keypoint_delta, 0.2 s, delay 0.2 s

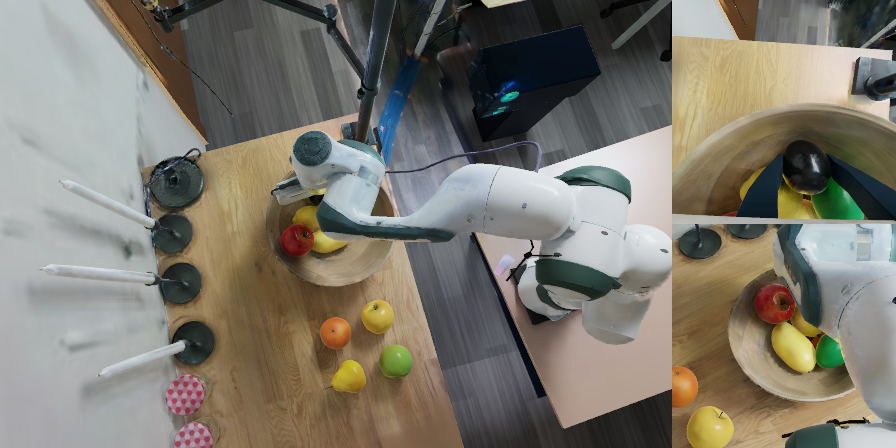R -41 1037 262, 0 100 0, 94 0 34, 60. Camera 1107, 0 98 18, 100 0 0

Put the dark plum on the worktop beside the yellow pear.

R501496499505501502496501498
